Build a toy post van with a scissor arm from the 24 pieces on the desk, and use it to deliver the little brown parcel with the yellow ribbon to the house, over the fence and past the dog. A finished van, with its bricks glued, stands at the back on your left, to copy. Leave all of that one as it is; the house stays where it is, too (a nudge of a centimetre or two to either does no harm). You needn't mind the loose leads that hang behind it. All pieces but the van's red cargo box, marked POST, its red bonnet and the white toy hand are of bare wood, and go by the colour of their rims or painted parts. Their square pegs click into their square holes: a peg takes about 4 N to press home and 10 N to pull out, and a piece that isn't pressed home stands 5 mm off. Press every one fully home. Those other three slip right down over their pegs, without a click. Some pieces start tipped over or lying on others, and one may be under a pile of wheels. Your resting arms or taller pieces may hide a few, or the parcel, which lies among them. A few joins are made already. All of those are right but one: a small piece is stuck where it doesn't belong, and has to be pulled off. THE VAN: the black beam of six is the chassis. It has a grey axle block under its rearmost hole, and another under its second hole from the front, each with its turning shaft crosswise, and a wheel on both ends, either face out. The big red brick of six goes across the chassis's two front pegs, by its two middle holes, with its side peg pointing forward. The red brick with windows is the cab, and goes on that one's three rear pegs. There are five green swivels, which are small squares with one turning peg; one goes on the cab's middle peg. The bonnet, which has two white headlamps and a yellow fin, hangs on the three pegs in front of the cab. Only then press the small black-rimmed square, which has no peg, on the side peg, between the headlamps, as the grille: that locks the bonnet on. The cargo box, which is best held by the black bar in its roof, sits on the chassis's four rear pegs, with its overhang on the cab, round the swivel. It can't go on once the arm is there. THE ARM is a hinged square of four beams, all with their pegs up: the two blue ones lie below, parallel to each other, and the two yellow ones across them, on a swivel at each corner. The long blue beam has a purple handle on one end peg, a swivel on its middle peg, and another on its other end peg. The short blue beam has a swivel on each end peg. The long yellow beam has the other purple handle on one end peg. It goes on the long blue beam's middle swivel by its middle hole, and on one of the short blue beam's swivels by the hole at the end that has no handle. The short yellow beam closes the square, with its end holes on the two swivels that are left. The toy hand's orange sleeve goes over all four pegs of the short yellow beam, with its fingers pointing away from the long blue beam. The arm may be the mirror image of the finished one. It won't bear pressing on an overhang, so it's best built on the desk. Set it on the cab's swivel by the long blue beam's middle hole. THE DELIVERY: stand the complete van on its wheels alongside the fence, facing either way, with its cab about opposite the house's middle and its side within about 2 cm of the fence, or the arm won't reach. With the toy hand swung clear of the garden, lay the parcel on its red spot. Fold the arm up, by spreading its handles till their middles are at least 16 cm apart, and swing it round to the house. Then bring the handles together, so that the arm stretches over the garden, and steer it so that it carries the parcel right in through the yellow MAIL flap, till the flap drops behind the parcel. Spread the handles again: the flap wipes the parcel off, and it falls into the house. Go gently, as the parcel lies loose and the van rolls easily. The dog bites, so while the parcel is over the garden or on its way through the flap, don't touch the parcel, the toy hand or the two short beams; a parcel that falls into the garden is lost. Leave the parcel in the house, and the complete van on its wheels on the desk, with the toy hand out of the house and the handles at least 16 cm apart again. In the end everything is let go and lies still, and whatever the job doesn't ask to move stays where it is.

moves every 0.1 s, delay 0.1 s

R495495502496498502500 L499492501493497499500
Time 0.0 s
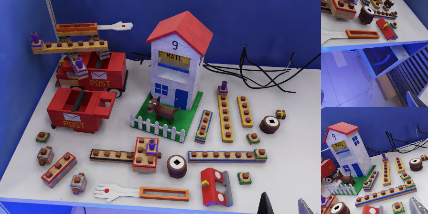C547 R562625310497497600593536504086 L466646292570537561570447452086

R490490505492496504500 L498485502486495498500
R477472512484492515500 L500467512470487494500
R466459518477490524500 L503457520457481492500
R455459527470493532500 L509458535449473491500
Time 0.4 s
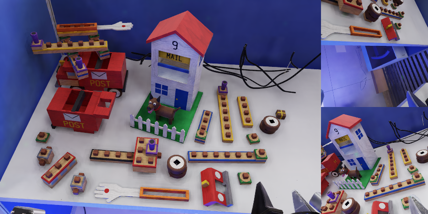C547 R557618313490511599589546504086 L466638295565551557572436475086

R449470533465496534500 L513468543446469493500
R446486539461502535480 L517485553446465495485
R446494541459507535480 L519496557449463497485
R447509542456513533473 L518514557454463501479
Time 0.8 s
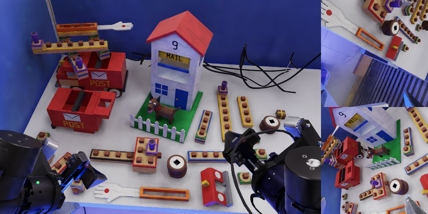C547 R537606328475546585564574479073 L473626316550578537563438547076

R449517542455518532483 L517524555458463503487
R454531540454523529474 L513536551463465505480
R459539537454526527482 L509542548467467507486
R465549531454530523488 L504546543473472508490
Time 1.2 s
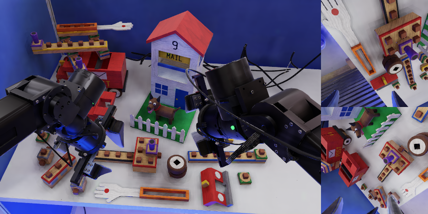C547 R517613346468576556525564427040 L480637340535593512533476591051

R469554527454532520500 L502548541477476507500
R476555519458531515500 L498542538486485505500
R481553512462529512500 L495535537493493503500
R489537504476519507500 L497523522498498501500
